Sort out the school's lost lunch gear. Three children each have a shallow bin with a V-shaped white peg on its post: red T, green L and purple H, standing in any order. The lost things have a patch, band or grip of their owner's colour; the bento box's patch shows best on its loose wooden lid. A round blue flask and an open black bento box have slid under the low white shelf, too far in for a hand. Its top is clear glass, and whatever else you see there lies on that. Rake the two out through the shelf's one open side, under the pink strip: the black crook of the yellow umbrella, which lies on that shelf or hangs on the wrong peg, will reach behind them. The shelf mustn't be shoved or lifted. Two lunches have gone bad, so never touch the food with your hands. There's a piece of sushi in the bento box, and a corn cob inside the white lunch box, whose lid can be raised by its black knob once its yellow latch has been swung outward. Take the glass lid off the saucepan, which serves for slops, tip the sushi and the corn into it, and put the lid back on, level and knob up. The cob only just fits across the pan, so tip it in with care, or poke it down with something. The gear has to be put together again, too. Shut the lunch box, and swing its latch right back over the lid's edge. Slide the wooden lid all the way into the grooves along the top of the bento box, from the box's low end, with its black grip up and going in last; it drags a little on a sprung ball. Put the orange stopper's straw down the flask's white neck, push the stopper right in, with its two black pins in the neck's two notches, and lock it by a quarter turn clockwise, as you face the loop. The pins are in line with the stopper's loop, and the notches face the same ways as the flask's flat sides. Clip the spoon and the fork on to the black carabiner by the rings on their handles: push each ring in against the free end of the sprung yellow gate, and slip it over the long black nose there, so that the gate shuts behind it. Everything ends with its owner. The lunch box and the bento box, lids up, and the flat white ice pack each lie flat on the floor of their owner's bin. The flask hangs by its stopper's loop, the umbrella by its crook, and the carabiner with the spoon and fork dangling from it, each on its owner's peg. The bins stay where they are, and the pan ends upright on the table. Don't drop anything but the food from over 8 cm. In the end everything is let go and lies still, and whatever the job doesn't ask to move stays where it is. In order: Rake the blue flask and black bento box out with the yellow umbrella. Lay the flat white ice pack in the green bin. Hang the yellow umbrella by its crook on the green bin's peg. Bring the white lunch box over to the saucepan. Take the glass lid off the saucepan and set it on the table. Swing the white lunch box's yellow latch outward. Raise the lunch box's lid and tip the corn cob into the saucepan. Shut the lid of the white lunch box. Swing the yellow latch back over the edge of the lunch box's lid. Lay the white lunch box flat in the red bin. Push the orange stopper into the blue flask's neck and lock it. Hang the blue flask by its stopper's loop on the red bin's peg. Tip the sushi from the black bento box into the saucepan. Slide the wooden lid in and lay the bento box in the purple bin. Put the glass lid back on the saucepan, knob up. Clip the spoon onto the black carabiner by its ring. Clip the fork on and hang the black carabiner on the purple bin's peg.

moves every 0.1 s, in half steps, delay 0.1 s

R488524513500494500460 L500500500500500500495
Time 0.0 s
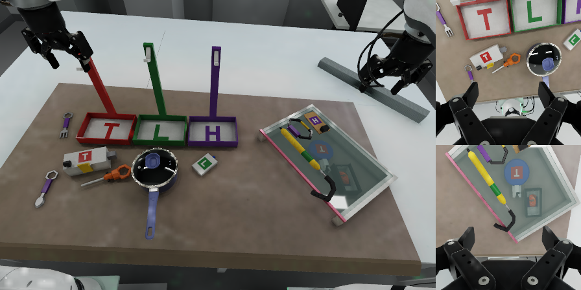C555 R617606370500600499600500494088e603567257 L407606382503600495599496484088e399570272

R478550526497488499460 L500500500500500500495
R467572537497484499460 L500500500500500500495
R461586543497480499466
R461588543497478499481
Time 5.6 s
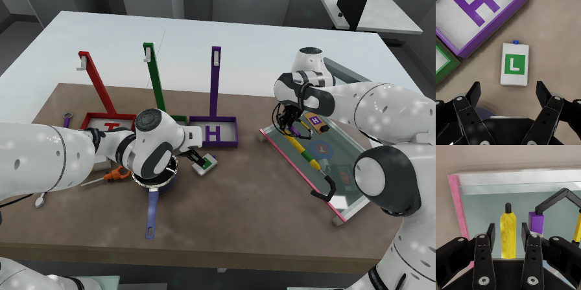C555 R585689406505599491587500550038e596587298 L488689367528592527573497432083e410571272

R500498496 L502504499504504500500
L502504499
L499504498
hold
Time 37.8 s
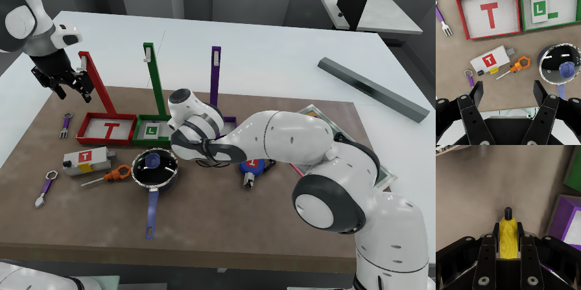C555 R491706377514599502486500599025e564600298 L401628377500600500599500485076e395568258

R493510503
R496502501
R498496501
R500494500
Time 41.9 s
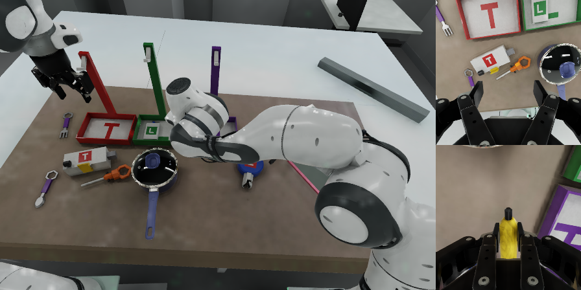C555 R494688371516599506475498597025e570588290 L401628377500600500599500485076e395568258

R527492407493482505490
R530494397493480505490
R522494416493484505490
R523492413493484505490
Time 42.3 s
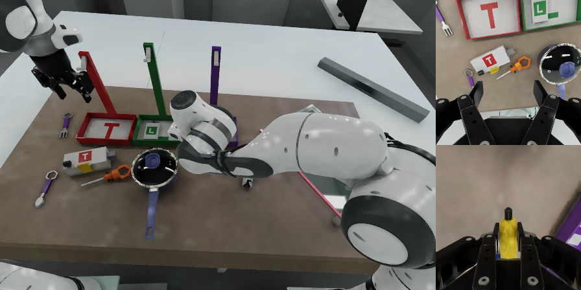C555 R498688359516599507466499594025e574581282 L401628377500600500599500485076e395568258

R523490411493482505490
R523492402494480507490
R518492422494486507490
R521490418494484507490
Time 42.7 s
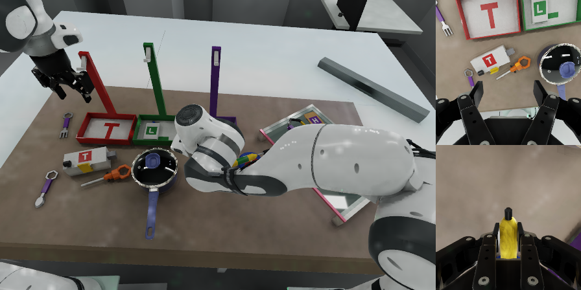C555 R502689348515599508457499590025e578576274 L401628377500600500599500485076e395568258

R522488414494484507490
R522488405494480507490
R515486425496486506490
R518492422498484505490
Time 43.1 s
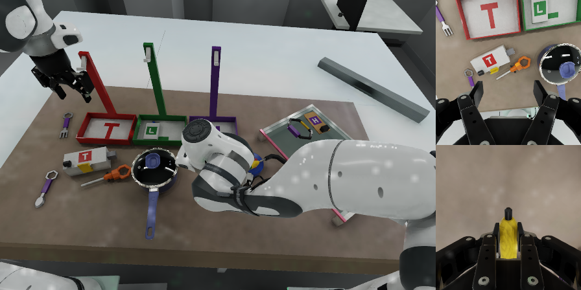C555 R506689337514599508449500586025e582571265 L401628377500600500599500485076e395568258

R517496418498482505490
R519504408496480506490
R511500426495486504490
R511506426496486506490
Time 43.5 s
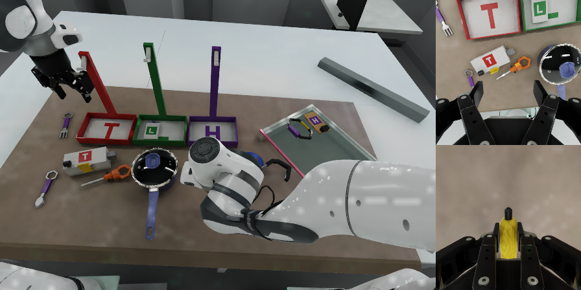C555 R511691326513599509441500581025e586569257 L401628377500600500599500485076e395568258

R508510428496486506490
R503516428496484506490
R501512439498488505490
R498508447498490505490
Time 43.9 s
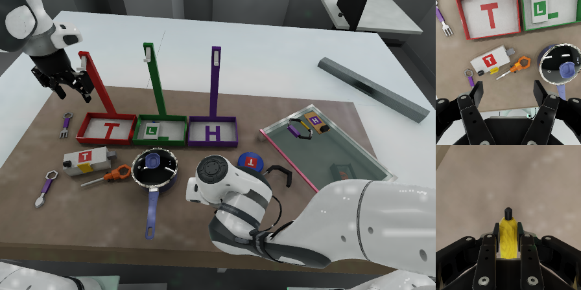C555 R515695317513599510435501576025e588568251 L401628377500600500599500485076e395568258

R495502455498492505490
R491500461496492506490
R488496464496494506490
R486494469496494506490
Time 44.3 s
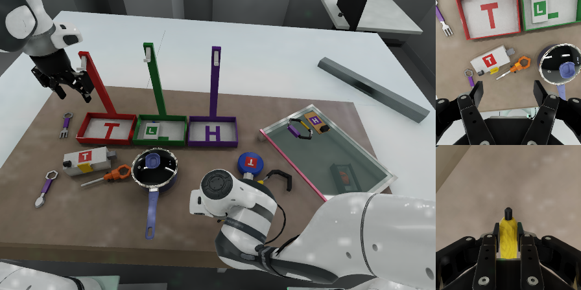C555 R517699311513599511432501573025e589567248 L401628377500600500599500485076e395568258

R484492472498496505490
R483492474498496505490
R483492474499496507490
R483492474497496508490
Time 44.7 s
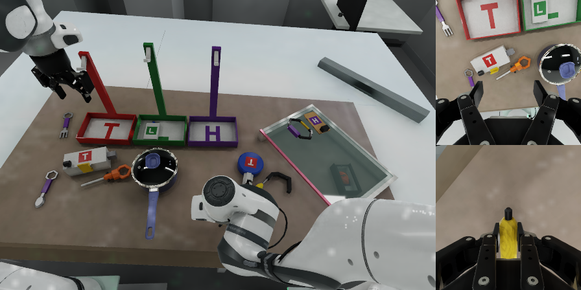C555 R518700309513599511430501571025e590567247 L401628377500600500599500485076e395568258

R483488479496498506490
R483484483498498505490
R480482487498500505490
R478482489498500505490
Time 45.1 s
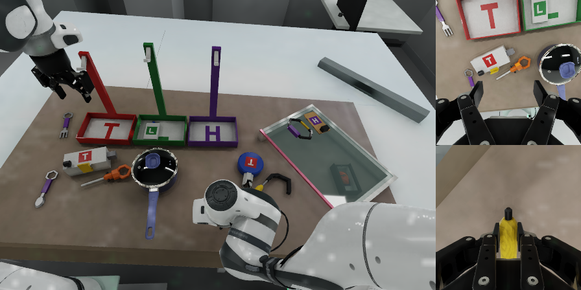C555 R519701307512599511429501570025e590567246 L401628377500600500599500485076e395568258

R478482489498500505490
R477482490498500505490
R479482491
R483486494
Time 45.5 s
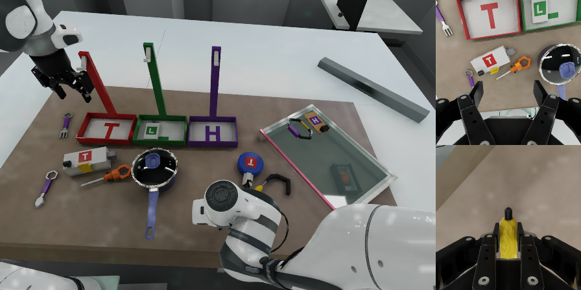C555 R518701306511599510429500570025e590567245 L401628377500600500599500485076e395568258

R489492500
R494496502
hold
hold
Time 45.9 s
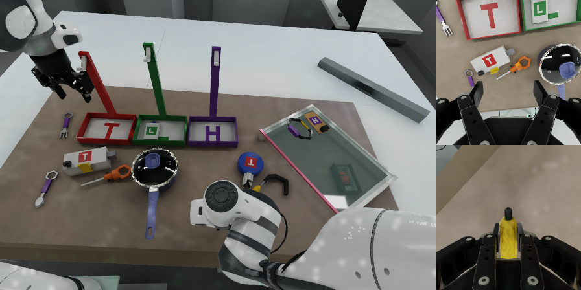C555 R516699306509599511429499570025e591567244 L401628377500600500599500485076e395568258

hold
R501504502
R501504502
R501504502
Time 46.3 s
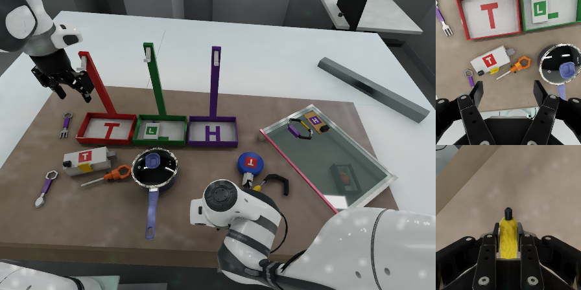C555 R516699306510599511429500570025e591567244 L401628377500600500599500485076e395568258

R499506503
R499504503
R499504503
R499504503
R499504503
hold
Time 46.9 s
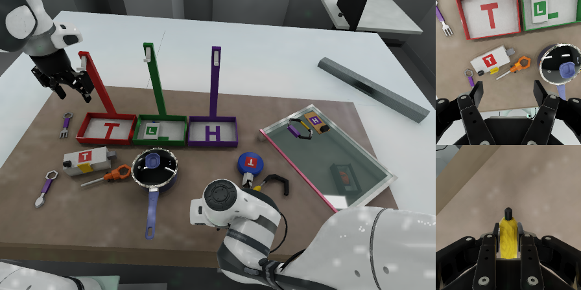C555 R516699306510599510429500570025e591567244 L401628377500600500599500485076e395568258

hold
hold
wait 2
R512524513510500492490
R524550527519502482490
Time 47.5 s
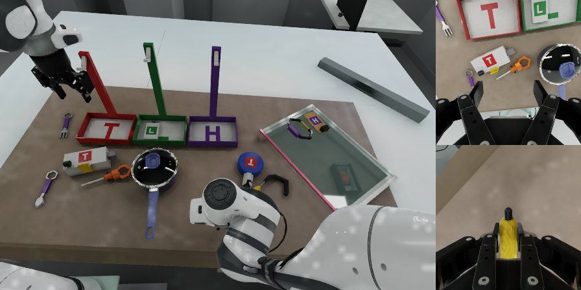C555 R516699306510599510429500570025e590567245 L401628377500600500599500485076e395568258

R524550527519502482490
R520556524517504484490
R515550526518504486490
R530528542514502492490
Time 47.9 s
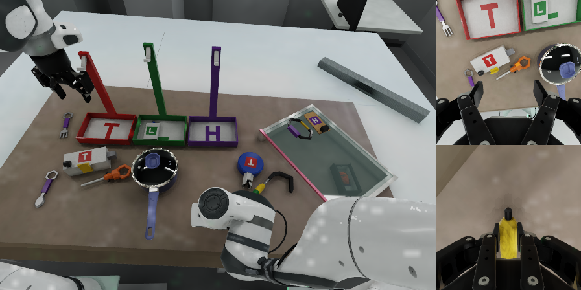C555 R521706309519597516429502571025e587568250 L401628377500600500599500485076e395568258

R547510548508502499490
R552496550
R566488558506496504490
R579486557506496504490
